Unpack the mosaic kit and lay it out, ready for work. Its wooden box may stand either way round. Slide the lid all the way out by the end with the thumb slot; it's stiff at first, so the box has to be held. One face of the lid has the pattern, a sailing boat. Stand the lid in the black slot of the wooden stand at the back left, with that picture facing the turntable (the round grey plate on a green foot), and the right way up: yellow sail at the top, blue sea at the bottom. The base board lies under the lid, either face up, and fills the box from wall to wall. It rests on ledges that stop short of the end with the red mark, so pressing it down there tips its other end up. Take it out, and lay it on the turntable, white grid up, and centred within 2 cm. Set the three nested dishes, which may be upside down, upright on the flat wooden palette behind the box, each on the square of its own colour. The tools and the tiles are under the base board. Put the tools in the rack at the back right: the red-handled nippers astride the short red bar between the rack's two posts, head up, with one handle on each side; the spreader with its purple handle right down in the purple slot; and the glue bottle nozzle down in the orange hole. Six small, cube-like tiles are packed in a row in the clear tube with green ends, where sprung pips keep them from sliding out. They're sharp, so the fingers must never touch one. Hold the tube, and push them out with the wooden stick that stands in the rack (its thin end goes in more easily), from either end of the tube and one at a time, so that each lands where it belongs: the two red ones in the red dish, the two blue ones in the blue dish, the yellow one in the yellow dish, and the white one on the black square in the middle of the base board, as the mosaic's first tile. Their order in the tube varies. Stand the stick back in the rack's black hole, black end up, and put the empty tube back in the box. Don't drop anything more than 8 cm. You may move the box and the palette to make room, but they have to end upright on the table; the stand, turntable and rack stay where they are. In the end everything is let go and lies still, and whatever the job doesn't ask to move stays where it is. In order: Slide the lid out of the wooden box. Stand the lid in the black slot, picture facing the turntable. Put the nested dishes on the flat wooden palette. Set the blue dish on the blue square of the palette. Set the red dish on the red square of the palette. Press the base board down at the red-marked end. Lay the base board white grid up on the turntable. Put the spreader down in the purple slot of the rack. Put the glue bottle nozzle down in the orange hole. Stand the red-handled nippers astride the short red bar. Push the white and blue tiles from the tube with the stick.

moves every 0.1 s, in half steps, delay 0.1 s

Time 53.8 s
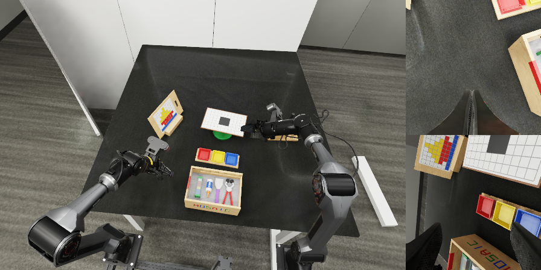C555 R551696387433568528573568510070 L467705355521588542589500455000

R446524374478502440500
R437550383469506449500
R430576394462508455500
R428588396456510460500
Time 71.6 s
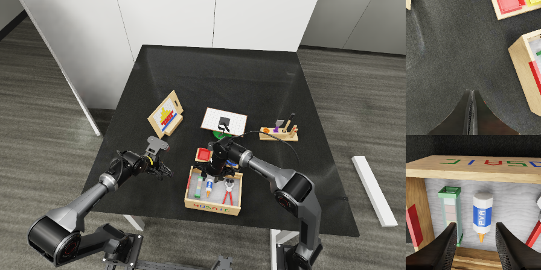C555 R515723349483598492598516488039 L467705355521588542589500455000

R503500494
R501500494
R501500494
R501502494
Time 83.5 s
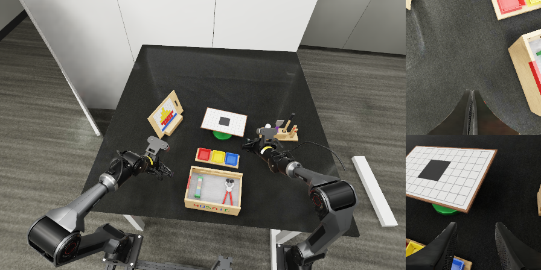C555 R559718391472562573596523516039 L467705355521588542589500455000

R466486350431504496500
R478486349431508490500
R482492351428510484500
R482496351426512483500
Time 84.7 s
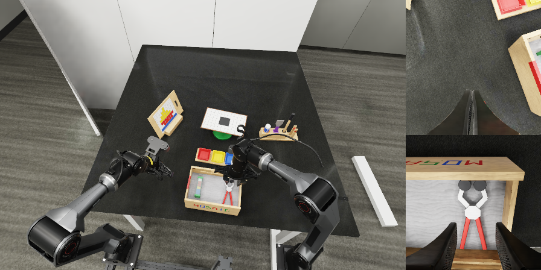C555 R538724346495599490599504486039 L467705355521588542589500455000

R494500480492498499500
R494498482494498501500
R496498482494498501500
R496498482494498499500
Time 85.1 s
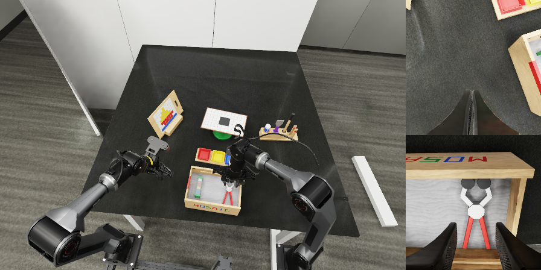C555 R537724345495599487599503486039 L467705355521588542589500455000

R497500486
R499500490
hold
hold
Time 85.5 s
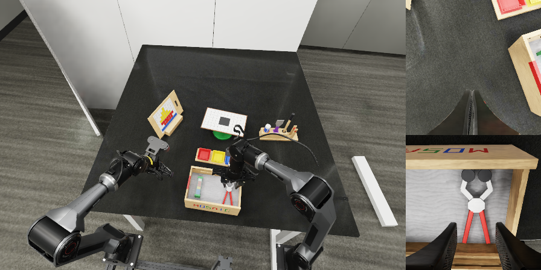C555 R537724343496599485599503487039 L467705355521588542589500455000

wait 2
R500520500498502498496
R500540500494502497500
R500554500494502497500
R502562500
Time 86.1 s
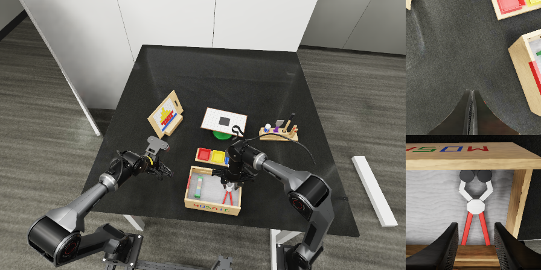C555 R537727342497598483599500487036 L467705355521588542589500455000

R502554504
R503546506
R503528506
R503516506
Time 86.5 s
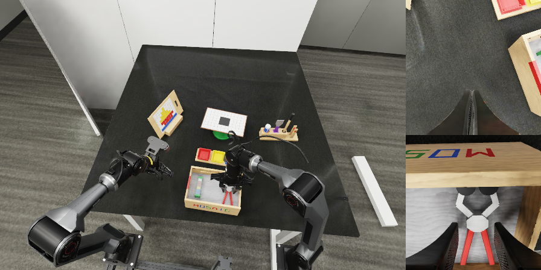C555 R536736342498598481599499486036 L467705355521588542589500455000

R503508506
R505504506
R505504506
R505504506
R504504504
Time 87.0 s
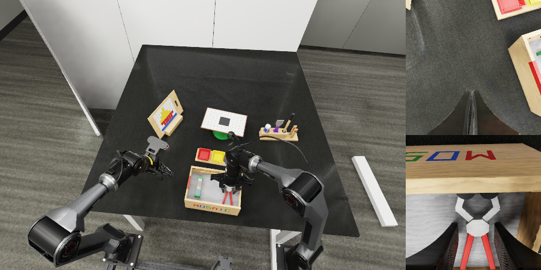C555 R536736342498598481599500486036 L467705355521588542589500455000

hold
hold
hold
hold
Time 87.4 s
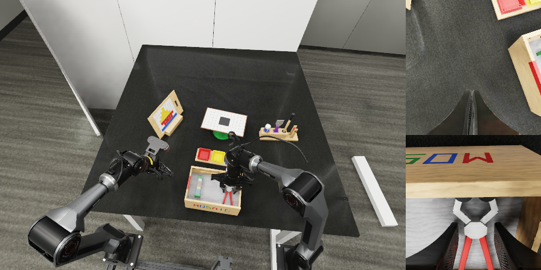C555 R537737342498598482599500486036 L467705355521588542589500455000

R500500500500500500464
R500500500500500500464
R502500500500500498479
R500500500500500498479
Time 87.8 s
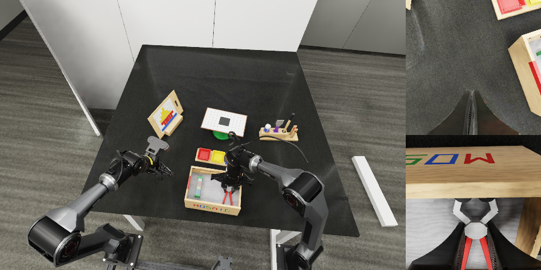C555 R536737342497598482599500486022 L467705355521588542589500455000

R500500500500500498479
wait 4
R500490498512500499490
R500478496524500496490
R500468496544500494490
R500460496556498493490
R501442510558498493490
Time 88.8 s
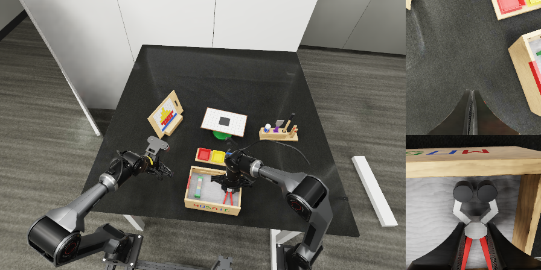C555 R537734341501600495599498485022 L467705355521588542589500455000

R500428524554500495490
R502406524544500498490
R503392516534500501490
R540402518525494512490
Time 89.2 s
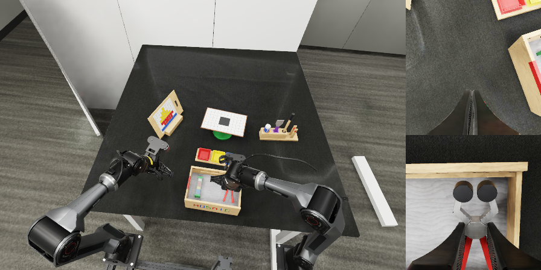C555 R537724344505597522599499486022 L467705355521588542589500455000

R573416529522488524490
R601440553533484531490
R607460573543484534490
R597466594553486529490
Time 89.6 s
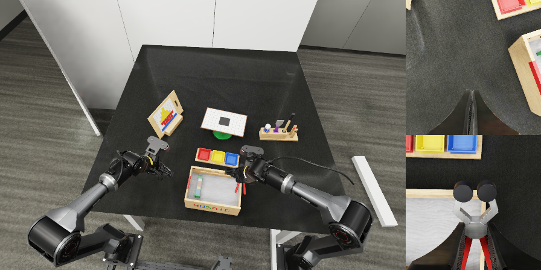C555 R553712351490592538599514491022 L467705355521588542589500455000

R588464608560490521490
R585458617563494510490
R583454619565498504490
R587452617562500498490
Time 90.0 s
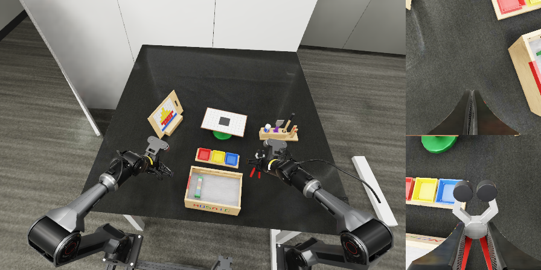C555 R569710369483576562597523499022 L467705355521588542589500455000

R591452616560502493490
R595460612555504489490
R600464609553506487490
R606468603553506483490
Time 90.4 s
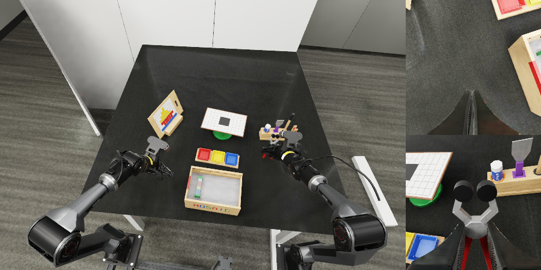C555 R584707385488559580598519500022 L467705355521588542589500455000

R607470599551504481490
R611472594550504479490
R617472590550506479490
R609478576546504480490
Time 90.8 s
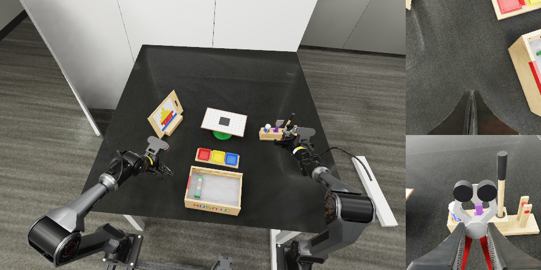C555 R606709402499539592600509498022 L467705355521588542589500455000

R600484563543502482490
R578484545537500485490
R559482533531498487490
R530472521523498490490
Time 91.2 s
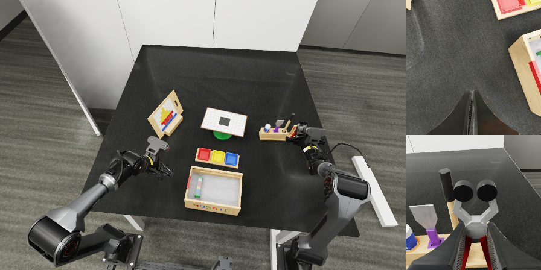C555 R621713410503526597600503496022 L467705355521588542589500455000

R511466513517496492490
R499462510514496495490
R497462508514496495490
R497466506512498497490
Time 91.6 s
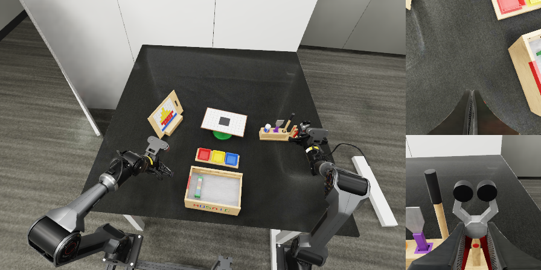C555 R623713411503523597600502496022 L467705355521588542589500455000

R499466506512498497490
R498472504510498497490
R498478504508500497490
R500486502
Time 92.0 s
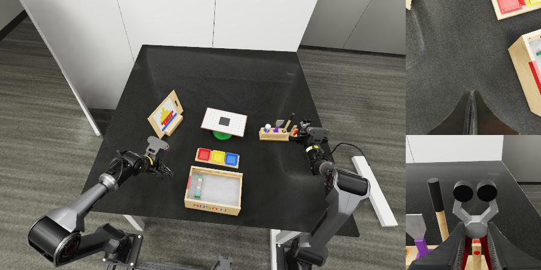C555 R623711411503520598600501497022 L467705355521588542589500455000

R500490500
R500492500
R500494500
hold
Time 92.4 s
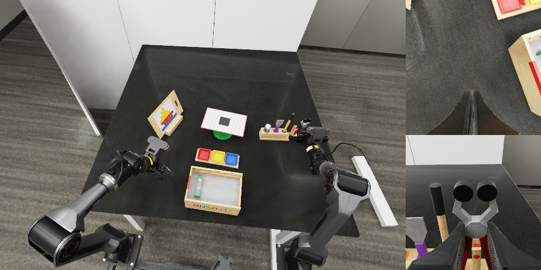C555 R623710412502518598600500498022 L467705355521588542589500455000

hold
hold
hold
hold
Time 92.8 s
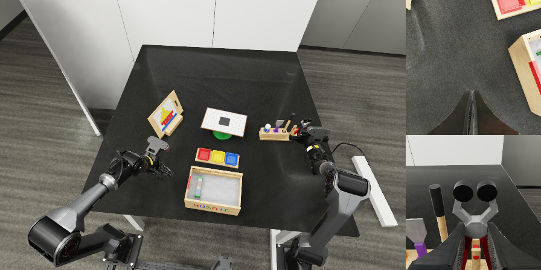C555 R623709412503518598600500497022 L467705355521588542589500455000

hold
R500504524
R501506550
R498516562500498500490
R495532561
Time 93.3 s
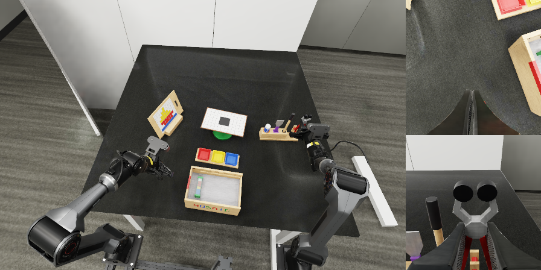C555 R623707418503514599600499497022 L467705355521588542589500455000

R495546539
R498554518494500501490
R499558506
R498554502
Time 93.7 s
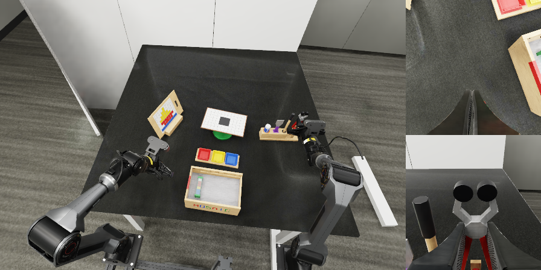C555 R623713423503516599600499497022 L467705355521588542589500455000

R496552502
R496550502
R496552500
R496552500
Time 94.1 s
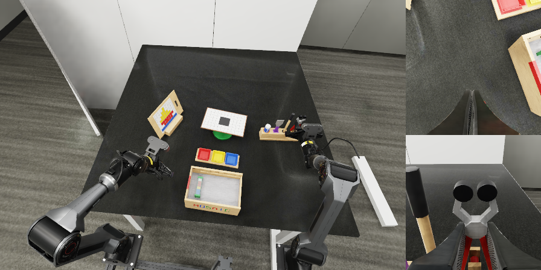C555 R623720423503516599600499497022 L467705355521588542589500455000

R496552500
R496550500
R496536500
R498522500
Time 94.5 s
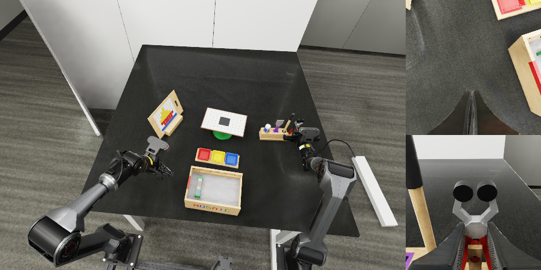C555 R623726423503517599600500497022 L467705355521588542589500455000

R496512500
R498510500
R498512500
R498512500
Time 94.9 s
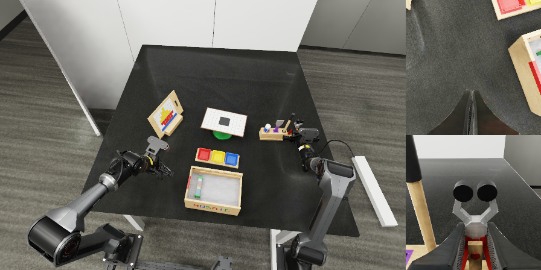C555 R623727423503516599600500498022 L467705355521588542589500455000

R498510500
R498508500
R498504500
hold
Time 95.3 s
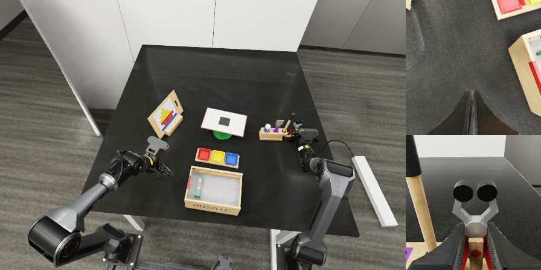C555 R623728423502517599600500498022 L467705355521588542589500455000

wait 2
R500502500500500500514 L523482506491486489538
R500502500500500500514 L547462512484470479538
R500502500500500500511 L583456510467454473525
R500504498 L611466504455448472506
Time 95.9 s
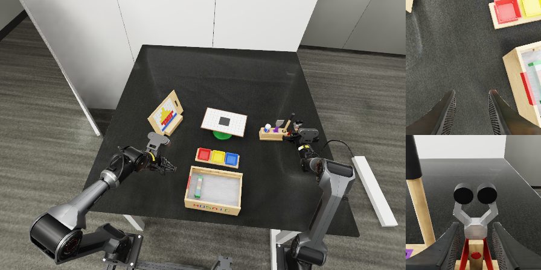C555 R623727423502516599600500498034 L471700357523588541593493463034

R499504472 L623508487448454485500
R499500448 L626544470446462499500
R492478438492500501500 L606586454451480516500
R491452441488500499500 L590608448458492526500
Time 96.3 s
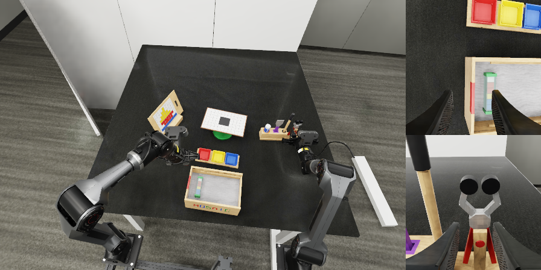C555 R622727419502517599600500498034 L492701357522595524597480490037

R490418457480502496500 L563612446471504531500
R487402467467506495500 L546606450479510532500
R491406471460512498500 L524584460486512527500
R491414471458516498500 L513566467490510521500
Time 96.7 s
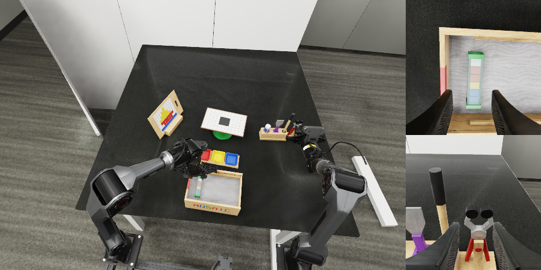C555 R621712413505527596600497496034 L503718349508599507599493490037

R494430478454518500500 L504538480493506513500
R493446485452520504500 L501520490497504508500
R474476504451514511500 L497510494499502506500
R456500520451504514500 L498506496
